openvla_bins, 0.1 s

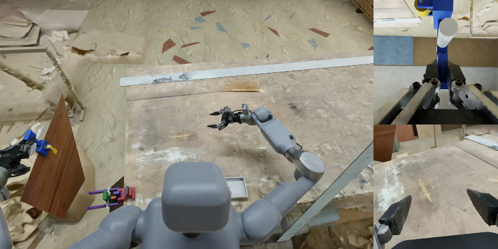R 135 -25 1223, -89 7 45, 22 -80 56, 87. L -629 56 829, -7 -50 86, -100 3 -6, 12. Camera 1141, 2 -57 -82

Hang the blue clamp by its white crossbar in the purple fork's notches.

128 128 128 128 128 128 250 129 137 134 129 127 127 0
